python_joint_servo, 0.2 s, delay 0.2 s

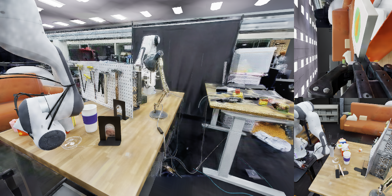R joints 3 27 2 -152 109 98 88, 374 267 145, 26 96 -14, -2 -14 -99, 12. Camera 143 -470 444, 84 45 -31, 48 -88 3
arm.servo_j([0.050, 0.472, 0.026, -2.649, 1.899, 1.709, 1.544])
arm.gripper.move(0.012)

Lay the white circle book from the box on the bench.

arm.servo_j([-0.029, 0.387, -0.111, -2.694, 1.663, 1.746, 1.617])
arm.gripper.move(0.000)
